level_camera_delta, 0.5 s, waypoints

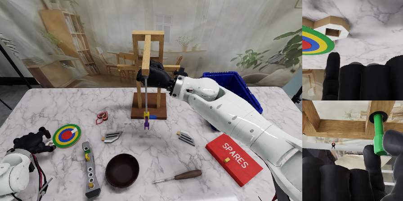R -13 398 529, -23 44 87, 87 50 -1, 13, tips -9 -147 193, 0 -158 184, -30 -138 94, -13 -137 83, 2 -129 80. L -459 671 355, 38 87 32, -65 0 76, 51, tips -47 135 191, -34 190 188, -29 139 86, -18 136 76, 1 131 70. Camera 708, 0 73 68, 100 0 0

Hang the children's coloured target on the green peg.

R500502484500500500487t500500500i500500500 L500500500500500500503t501500500i500500500
